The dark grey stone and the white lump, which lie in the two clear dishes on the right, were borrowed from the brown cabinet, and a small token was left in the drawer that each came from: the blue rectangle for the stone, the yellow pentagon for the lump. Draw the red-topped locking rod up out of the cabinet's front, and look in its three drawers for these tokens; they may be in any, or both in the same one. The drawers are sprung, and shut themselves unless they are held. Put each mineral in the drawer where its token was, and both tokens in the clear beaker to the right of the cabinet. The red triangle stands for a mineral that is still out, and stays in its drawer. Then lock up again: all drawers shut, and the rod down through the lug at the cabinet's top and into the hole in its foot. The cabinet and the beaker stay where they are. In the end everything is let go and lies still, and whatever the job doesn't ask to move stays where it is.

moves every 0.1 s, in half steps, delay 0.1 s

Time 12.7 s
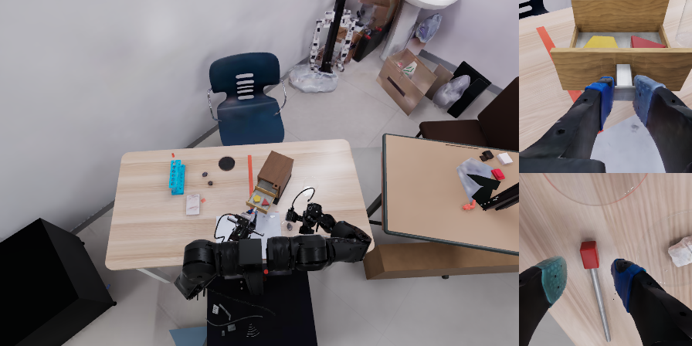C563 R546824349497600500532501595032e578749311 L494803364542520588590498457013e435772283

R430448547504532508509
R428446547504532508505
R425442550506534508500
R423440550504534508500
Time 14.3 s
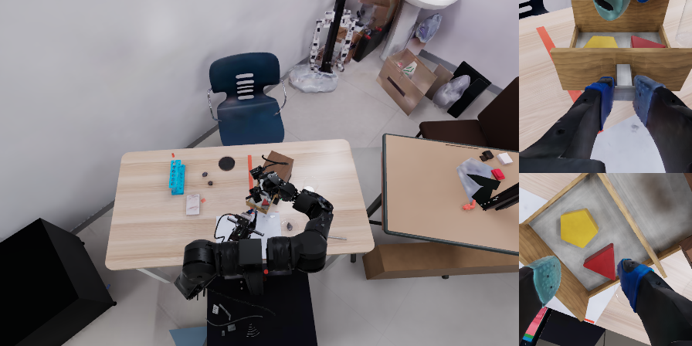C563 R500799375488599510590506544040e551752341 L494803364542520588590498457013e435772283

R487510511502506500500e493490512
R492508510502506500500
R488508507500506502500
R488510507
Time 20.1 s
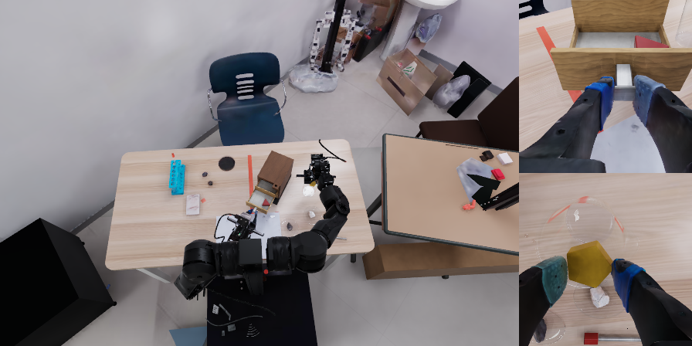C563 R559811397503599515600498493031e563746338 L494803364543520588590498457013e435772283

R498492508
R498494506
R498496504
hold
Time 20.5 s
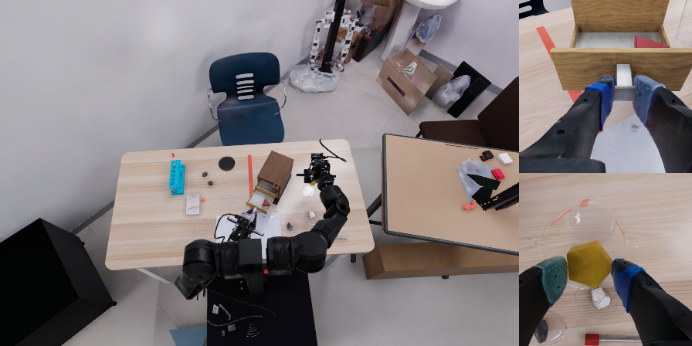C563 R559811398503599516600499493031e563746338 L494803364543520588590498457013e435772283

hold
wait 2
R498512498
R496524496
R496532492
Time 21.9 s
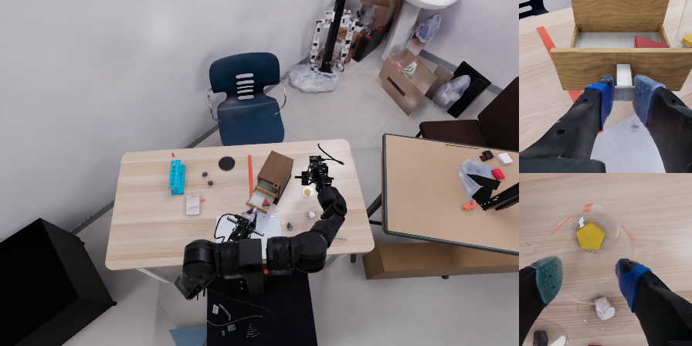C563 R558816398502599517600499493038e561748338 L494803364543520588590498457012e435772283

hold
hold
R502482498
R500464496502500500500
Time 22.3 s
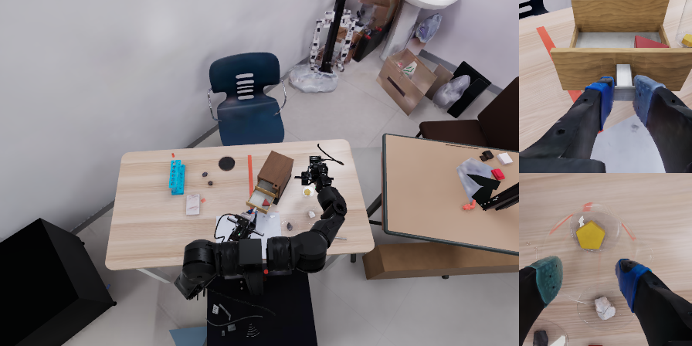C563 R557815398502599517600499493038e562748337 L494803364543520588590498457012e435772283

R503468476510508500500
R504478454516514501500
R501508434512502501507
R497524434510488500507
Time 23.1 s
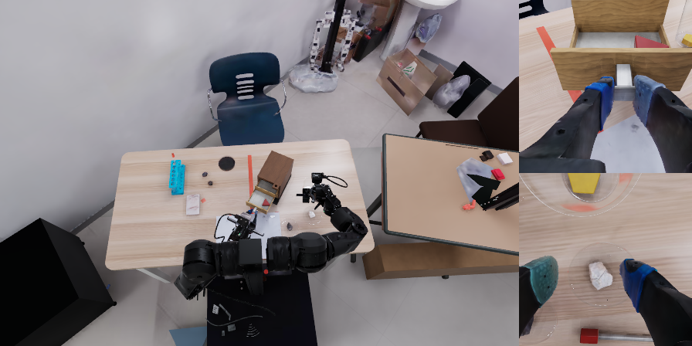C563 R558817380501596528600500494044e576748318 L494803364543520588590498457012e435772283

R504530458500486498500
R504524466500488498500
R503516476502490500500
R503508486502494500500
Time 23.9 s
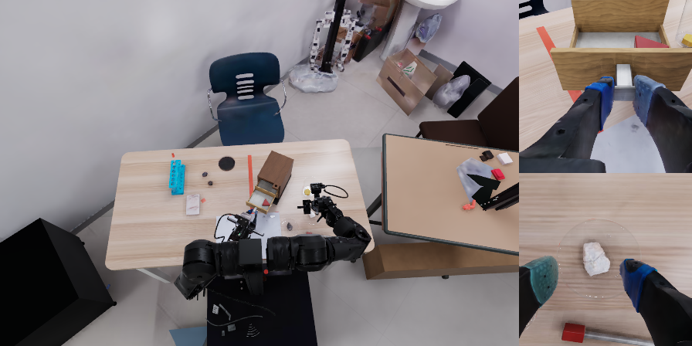C563 R558823372498595531600500506044e578749312 L494803364543520588590498457012e435772283

R503510486500494500500
R505510486500494498500
R505506488
R502502494
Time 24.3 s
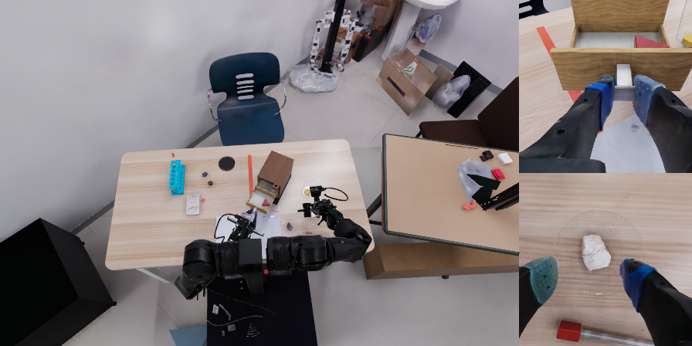C563 R558825369497595531600500509044e579749311 L494803364543520588590498457012e435772283

hold
hold
hold
hold
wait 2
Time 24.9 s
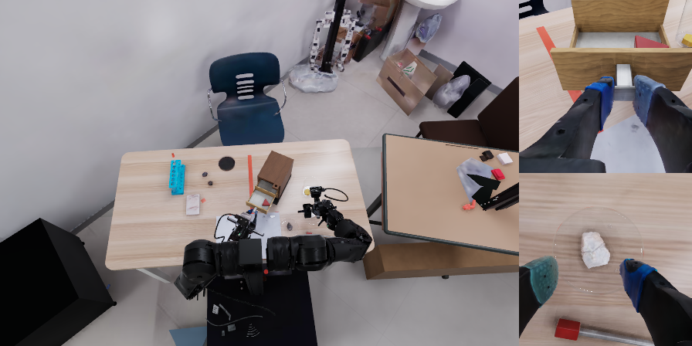C563 R559825369497595531600499510044e579749311 L494803364543520588590498457012e435772283

hold
R500502500500494500500
R500506500500486500500
R504510500500478500500
R508514500500472500500
R508514500500468498500
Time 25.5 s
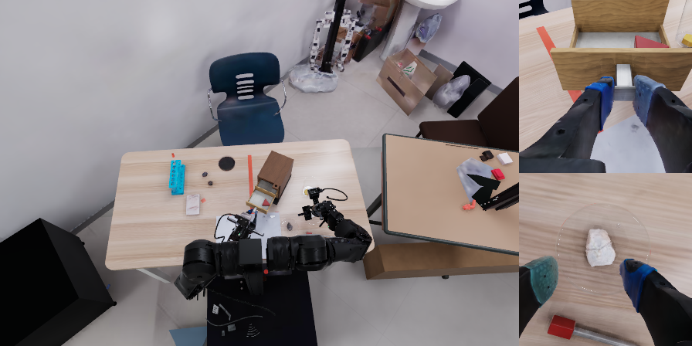C563 R558827368492595530597501524044e579748311 L494803364543520588590498457012e435772283

R508516500500468498500
R506526502500474500500
R504534502500480500500
R498538502498490500500
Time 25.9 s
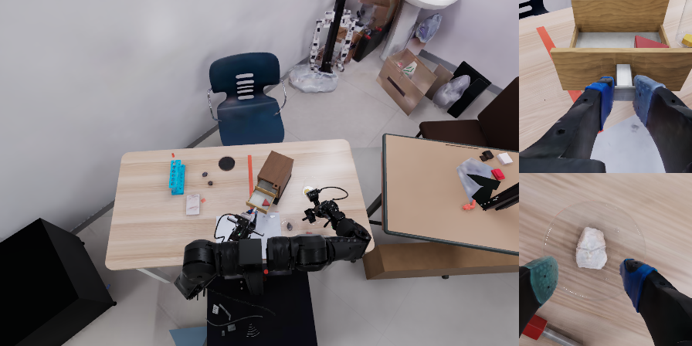C563 R559831368486595528589500545044e578749312 L494803364543520588590498457012e435772283

R500538502
R500522504500502500460
R500508502500502500460
R502504500500502498471
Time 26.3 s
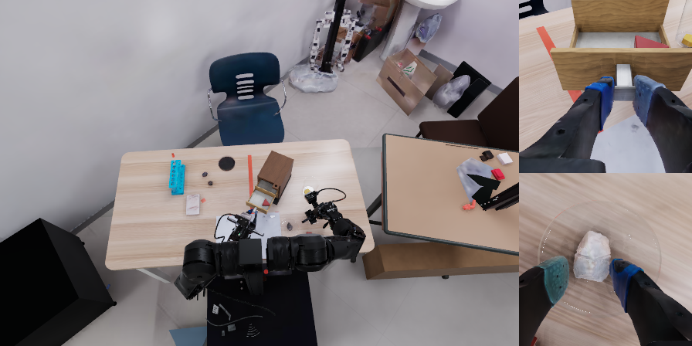C563 R559836368485595527588501548028e576752314 L494803364543520588590498457012e435772283

R504502500500502498474
R502502502500502500474
R500502502500500500474
R498486500
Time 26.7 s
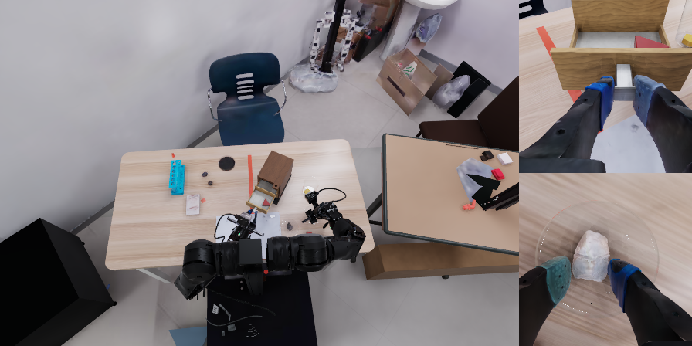C563 R559836369485595527588500547026e576752314 L494803364542520588590498457012e435772283

R494468500
R472450503500506502490
R452442506498512504490
R422434506498514508490
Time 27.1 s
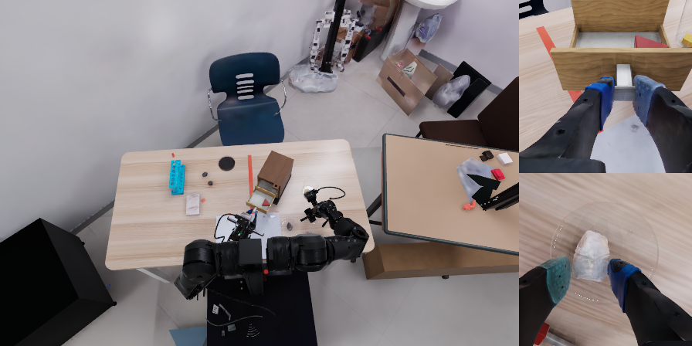C563 R556831368487596526590500544026e577750313 L494803364542520588590498457012e435772283

R414432506498516508490
R409428510500516508490
R407430510500516508490e479524513
R399432509500512510490e471530521
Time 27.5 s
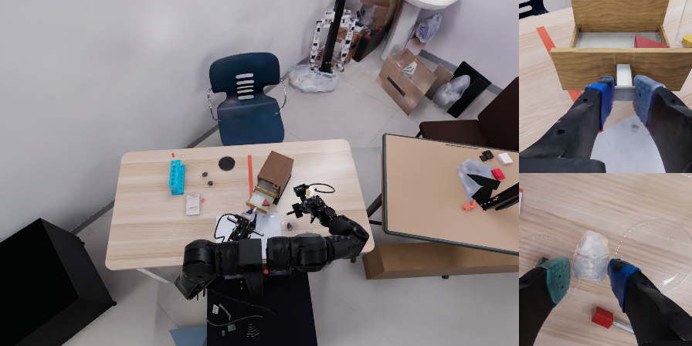C563 R541818368488596524595504532026e577750315 L494803364543520588590498457012e435772283

R401432511499512512490
R404436507500506510490
R403438513504498506490
R411454514504490504490
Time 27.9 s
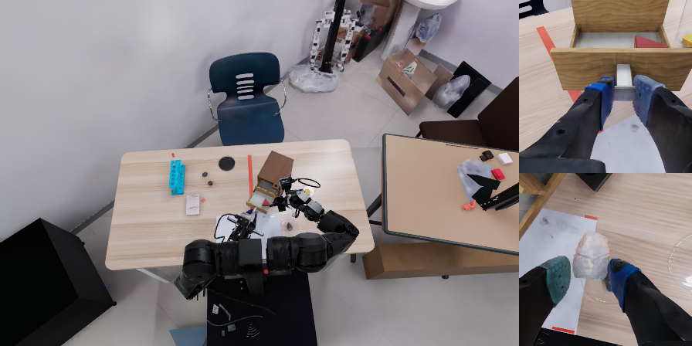C563 R522806369485596524597509524026e570755321 L494803364542520588590498457012e435772283

R421464516506488504490
R435472515506490502490
R445486517504498502490
R455498518502504500490e457514520
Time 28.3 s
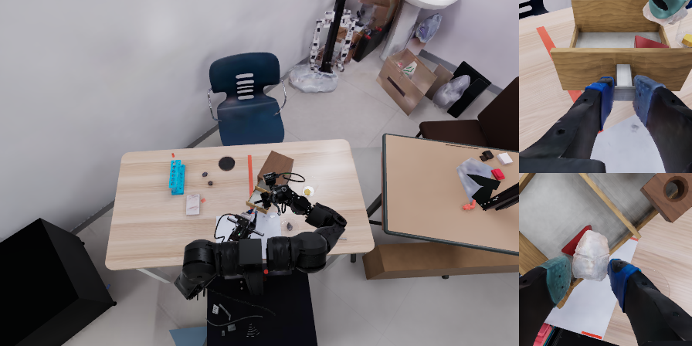C563 R507800372481595526595511530026e561757329 L494803364543520588590498457012e435772283

R465502514500506500490
R469502511498506502490
R479500513500506500490
R484500509
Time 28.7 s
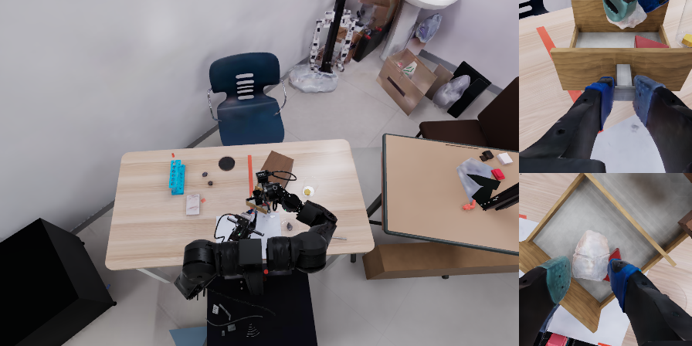C563 R500800375482594527596511527026e554759333 L494803364543520588590498457012e435772283

R486502505498504500490
R488502507498506500490
R488502509500506500490
R488504507500506500490
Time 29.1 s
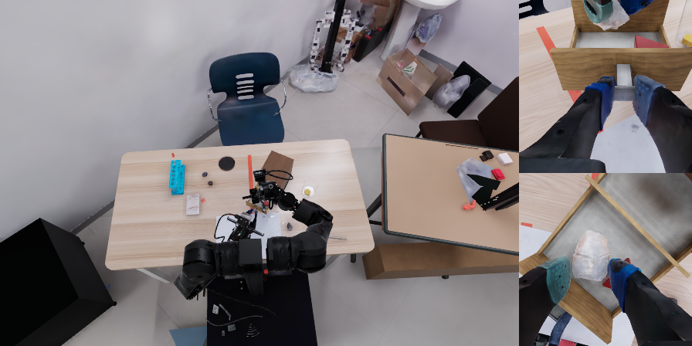C563 R497801376483595527597511524026e551759334 L494803364542520588590498457012e435772283

R488504505500506500490e478510497
R492500504
R498500500
hold
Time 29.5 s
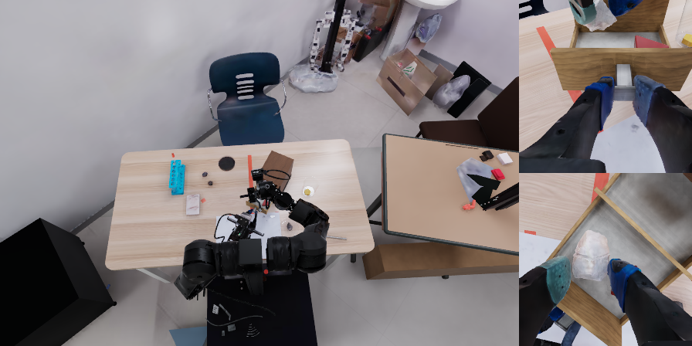C563 R495801377484594529597510522026e548760335 L494803364542520588590498457012e435772283

hold
hold
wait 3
R502514502
R502530502
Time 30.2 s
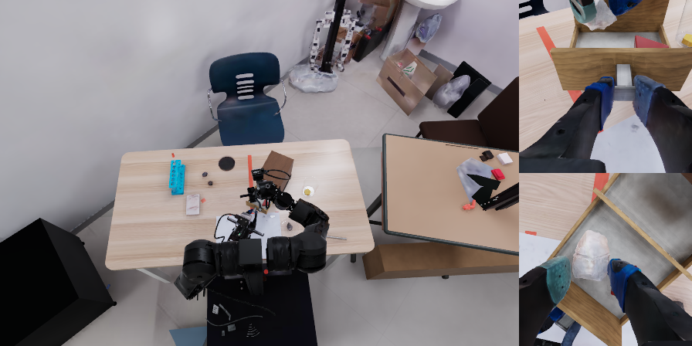C563 R495801378484595528597510521026e548761334 L494803364542520588590498457012e435772283

R500536500
R496532500
R496516502500500500514
R496504500500500500510e490510492
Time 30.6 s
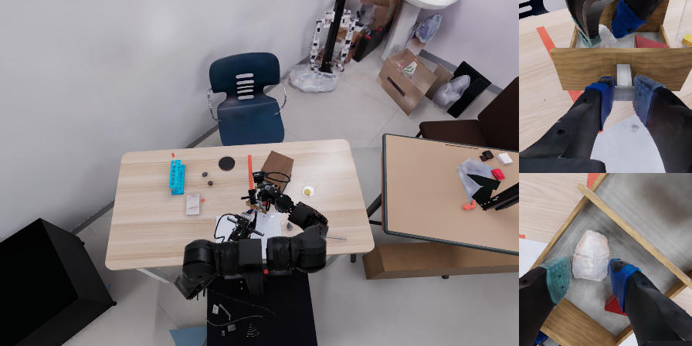C563 R496807378485595528597509520027e547763332 L494803364542520588590498457012e435772283

R496498500500498502507e492508494
R494500498
hold
hold
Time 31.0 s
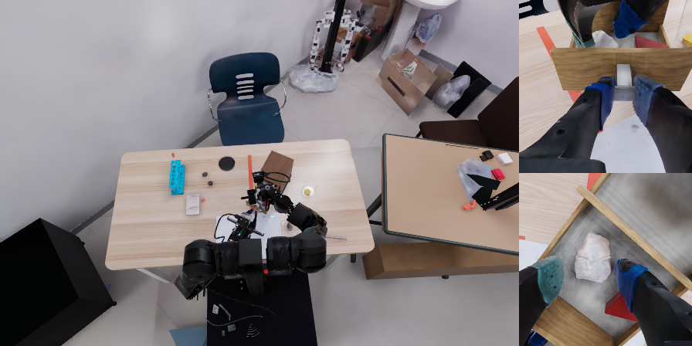C563 R496808378484595528597510520036e546764331 L494803364542520588590498457012e435772283

hold
hold
R500482500
R500462500
R516456497508500504500
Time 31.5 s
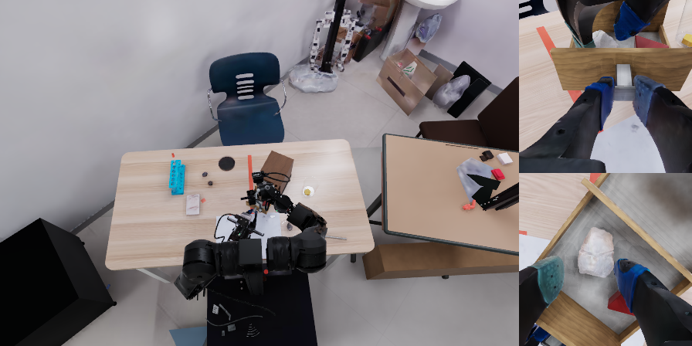C563 R495806377484595526597511521036e547764331 L494803364542520588590498457012e435772283

R536462492516502507500
R557482479514506507500
R561492471514506507500e553516431
R566496469514506505500e548516420
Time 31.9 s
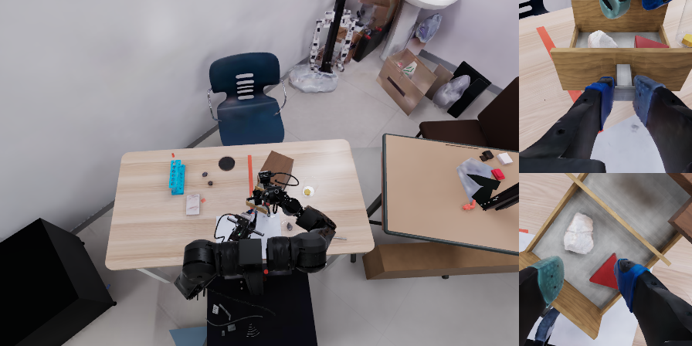C563 R502800375480592535597513521036e555763326 L494803364542520588590498457012e435772283

R564504467510508500500
R566510467506510494500
R566512467506510492500
R543506478504506494500e515504449
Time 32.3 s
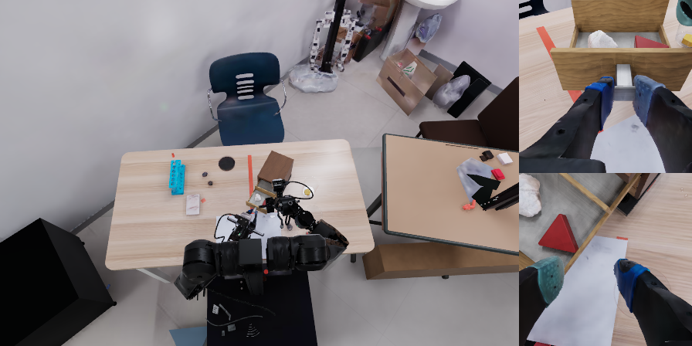C563 R515802368483589541598511516036e564764313 L494803364542520588590498457012e435772284

R543512476500506492500e505506448 L506500510
R549516470500510492500 L509500518
R560520465498512490500 L511502521
R553514473500510490500 L518502539
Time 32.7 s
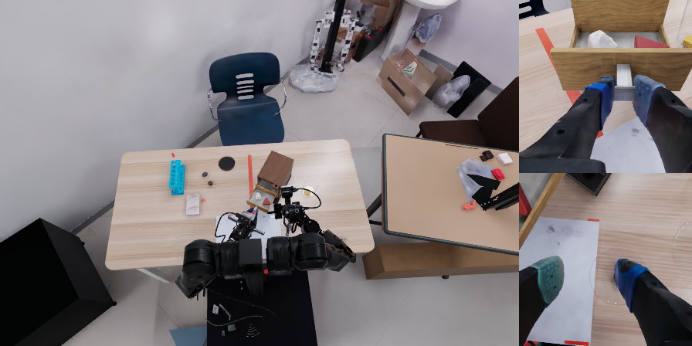C563 R525805363491590543599505510036e567764303 L495803366542520588590498457012e436773285

R543512478500508490500e496502452 L527502557
R525506487500504494500e484512459 L520502545
R504502492 L520502545
L527500557
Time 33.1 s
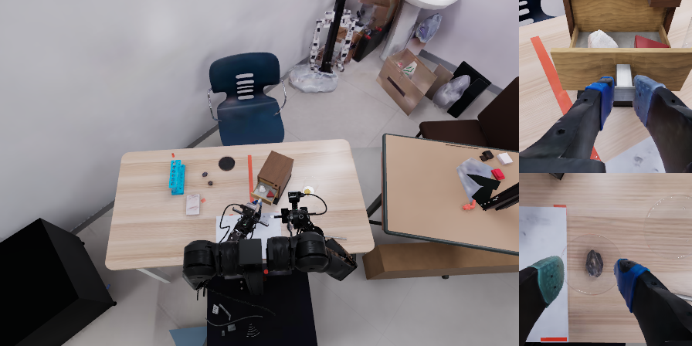C563 R532807359498590543600500505036e567763296 L499803375542520588590498457012e441775292

L524504551
Re479514483 L524504551
Re475516481 L529500559
L524504549
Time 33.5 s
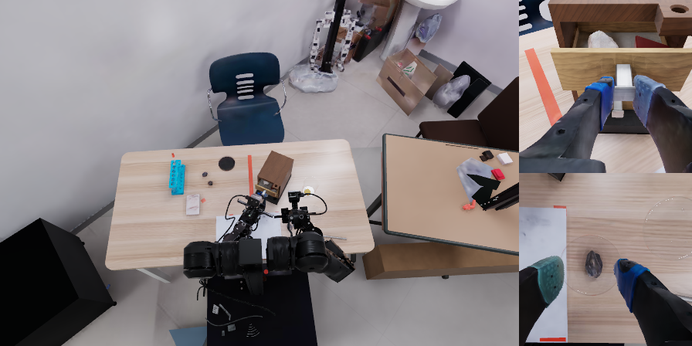C563 R532807360498590543600500506036e566765294 L504803385542520588590498457012e447776300

L516502535
L507500518502500500518
Re487508489 L502502506500500500518
Re489506489 L498502500500500500513
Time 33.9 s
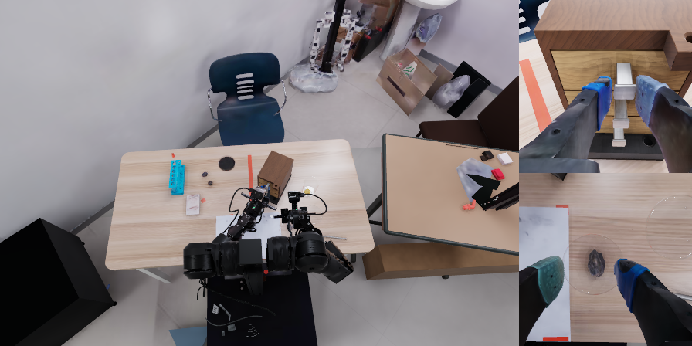C563 R532806360497590543600500506036e565765294 L507803391542520588590498457022e452776307

L500500500
hold
hold
hold
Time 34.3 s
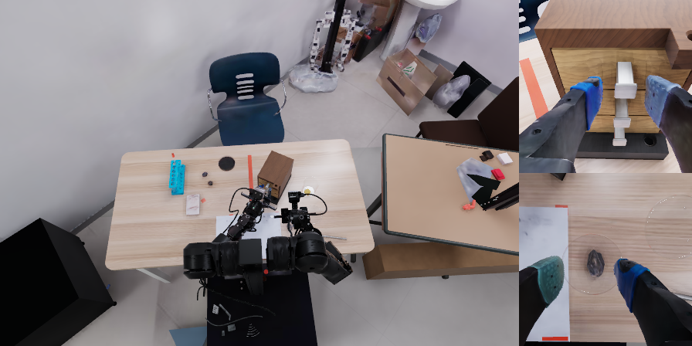C563 R532806359497590543600500506036e564766293 L507803391542520588590498457029e452776307

L500510500
L500522500
L500538502
L502548502e513494525
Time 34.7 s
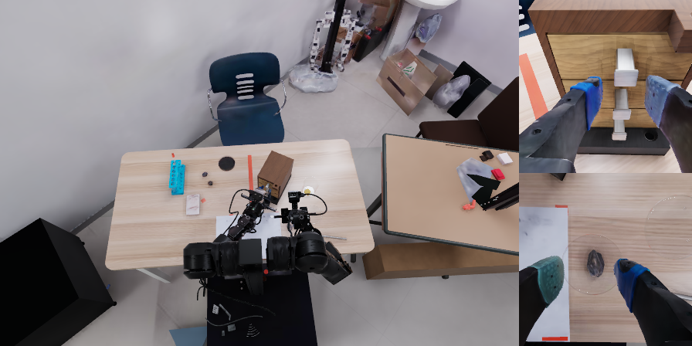C563 R532806359497590543600500506036e563766293 L507807391543520588590498457029e453775307

Re487508489 L500542502e513492527
Re485508489 L502534500
L504516502500500502472
L504504502500500502472
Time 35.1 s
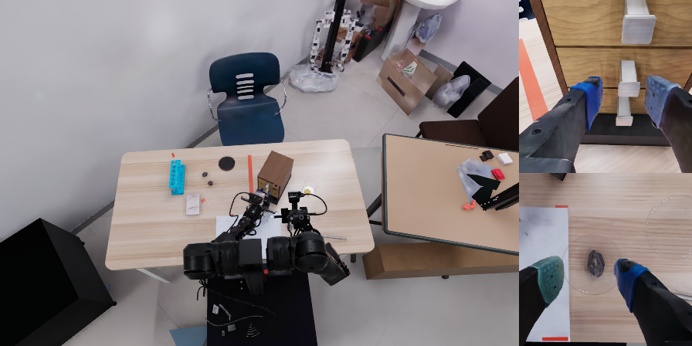C563 R532806359497590543600500505036e562767292 L507815391542521588590498457022e455774311

L502496502502500500486
L500496502502500500488
L500498502502500500488
L500498502502500500488
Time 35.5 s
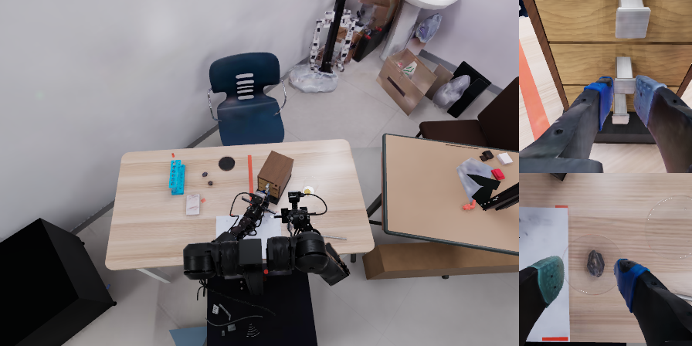C563 R532806360497590543600500506036e562767292 L507815391542521588590498457014e456774311

L494498490
L487498477
L478494455
L471494439
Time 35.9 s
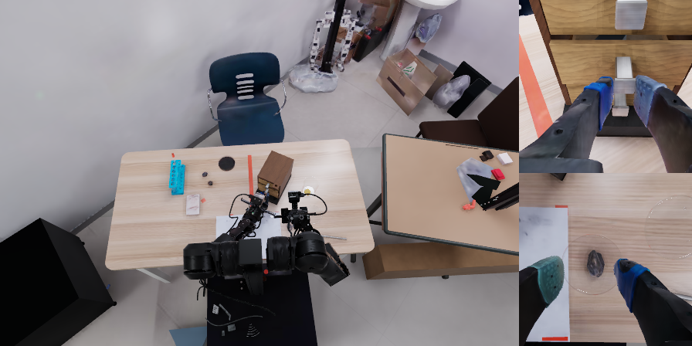C563 R532806359497590543600500506036e561767292 L506815388542521588590498457014e453775308

L480492459
L480494457
L475498447
Re490504494 L476494451e462496464
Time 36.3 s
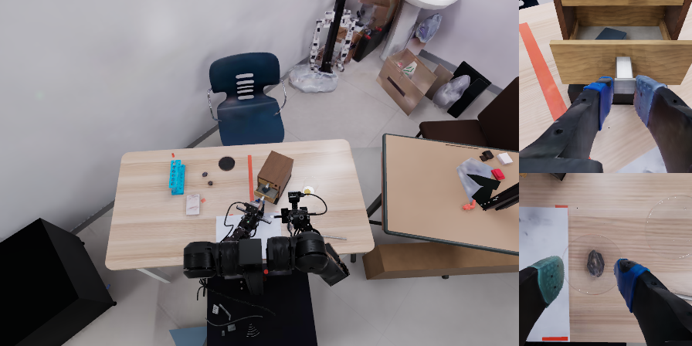C563 R532806359497590543600500506036e561767292 L501815379543522588590498457014e446776300

Re490504494 L482494459e469494472
L484496461
L486494467
L489494473
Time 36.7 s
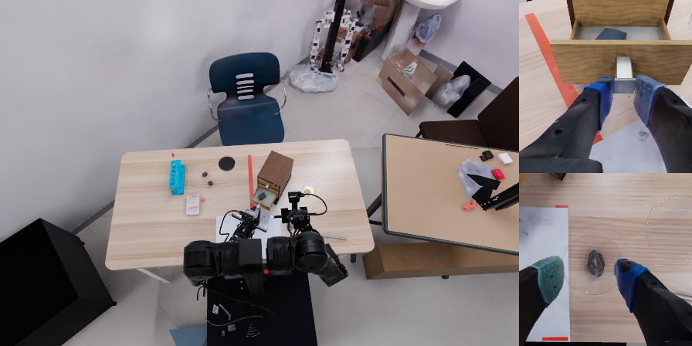C563 R532806359497590543600500505036e560768291 L497815371542521588590498457014e441775294

L491494480
L495494486
L497494488
L495494486
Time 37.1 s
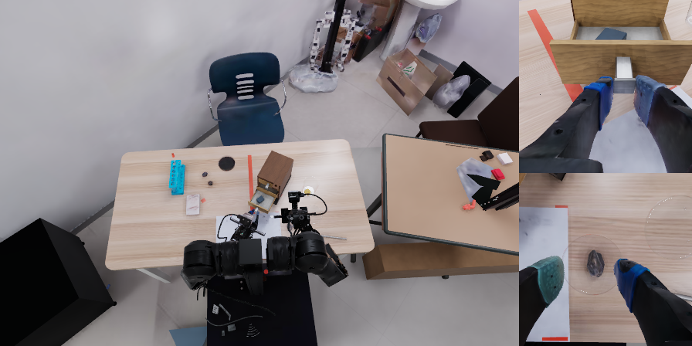C563 R532806360497590543600500506036e560768291 L495815367542521588590498457014e438775291

L495494486
L495494486
L495494486
L498494490
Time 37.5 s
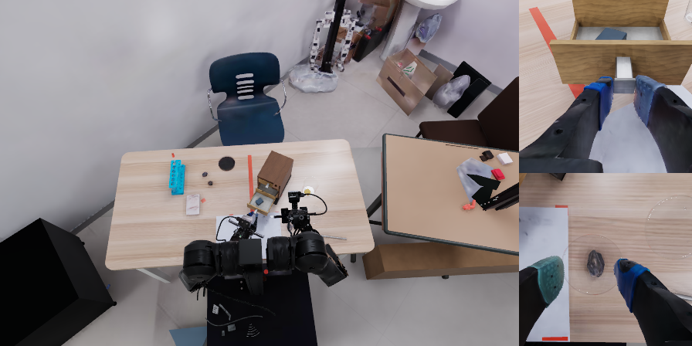C563 R532806359497590543600500506036e560768291 L494815365542521588590498457014e437774290

L500494496
L502494498
L502494498
L502494498
L502494498
L502494500
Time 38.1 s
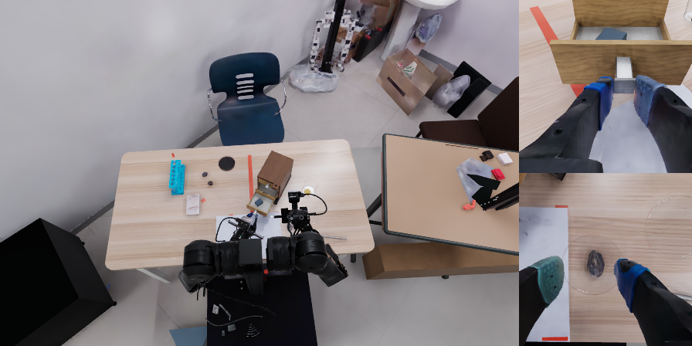C563 R532806359497590543600500506036e560768291 L493815364542521588590498457014e437774289

L502494500
L502494500
L502496500
L500498500
L500498500
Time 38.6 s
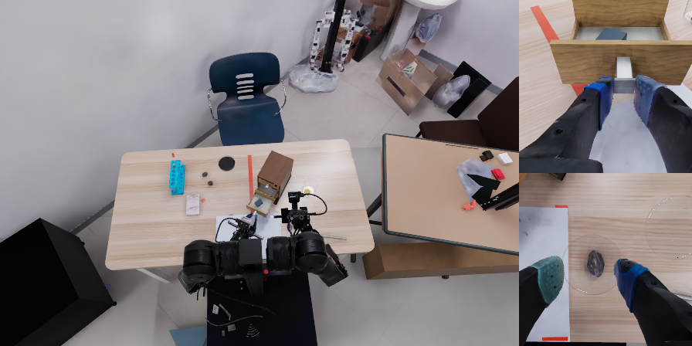C563 R532806359497590543600500506036e560768291 L493815363542521588590498457014e437774289

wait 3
R486504507498496502500
R469508515494492504500
R449510528492488508507
R438512533490486510507
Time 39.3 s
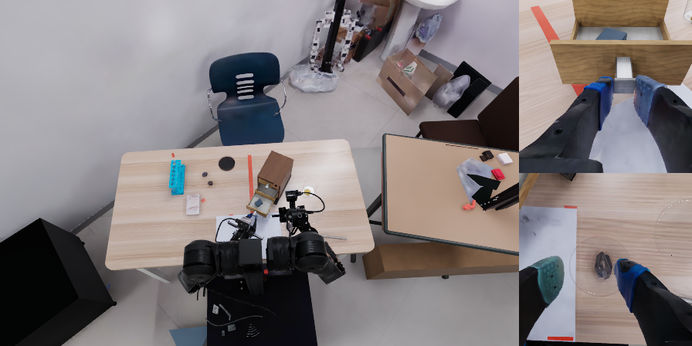C563 R528807361494591541600502509037e558769295 L493815363542521588590498457014e437774289

R442510531490486508500
R444510531492486506500
R438508535492484504500
R434508535492482504500e477496569
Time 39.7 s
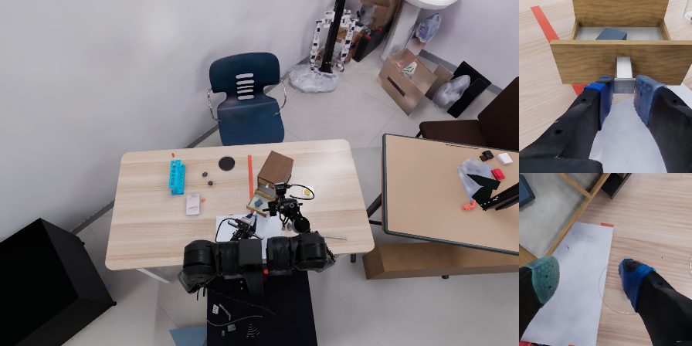C563 R516809368486593534598508519042e552772305 L493815363542521588590498457014e437774289

R461506522496488502500e496492548
R473508519496490496500
R467512518494490494500
R459508518494488496500
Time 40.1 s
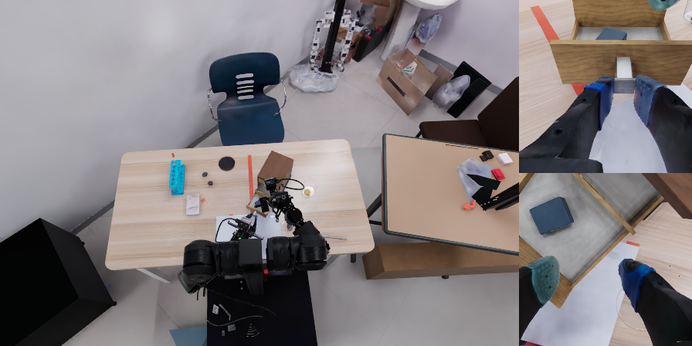C563 R507810372482594528596510527042e548771315 L493815363542521588590498457014e437774289

R469508515496490496500
R477508511496492496500e494488532
R486506507e505488526
R492506510
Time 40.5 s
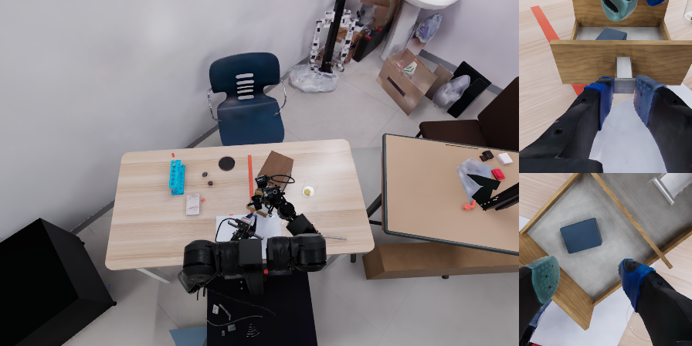C563 R500811374482595524593509534042e544770321 L493815363542521588590498457014e437774289

R498510508498500494500
R492510504498498496500
R486506505498496498500
R490508506498496496500e501488524
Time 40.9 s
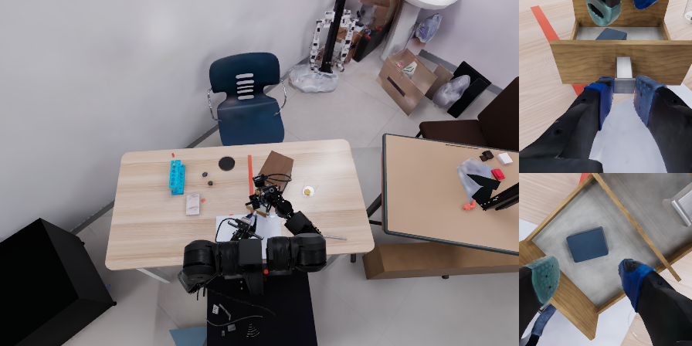C563 R498813375483596523593508535042e543769324 L493815363542521588590498457014e437774289

R490506506498496496500e503486526
R500504506
R508504506
R506504502
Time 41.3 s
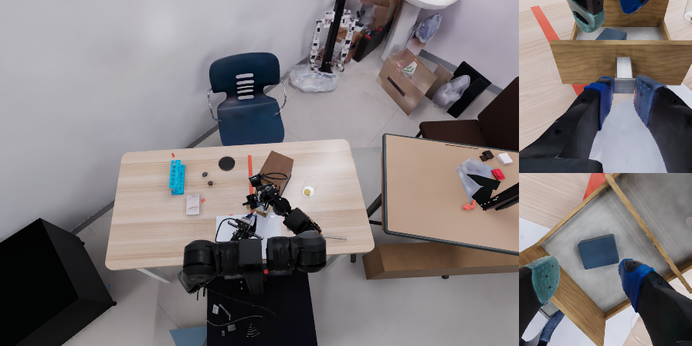C563 R496813376484596521592507538042e542768327 L493815363542521588590498457014e437774289

R506502502
R504502502
R506502502
R504502502
R504502502
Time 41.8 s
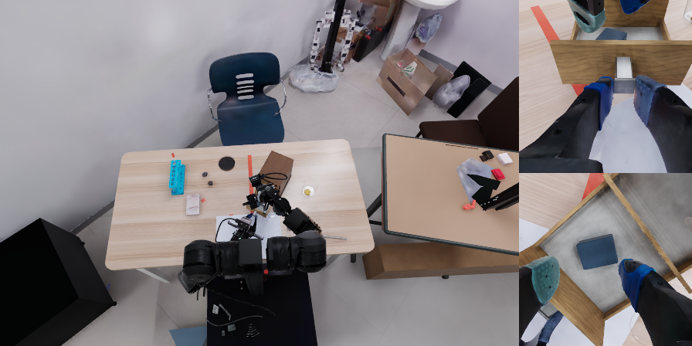C563 R496813376484596521592507538042e542768327 L493815363542521588590498457014e437774289

hold
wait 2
R500510500
R500518500
R500526498
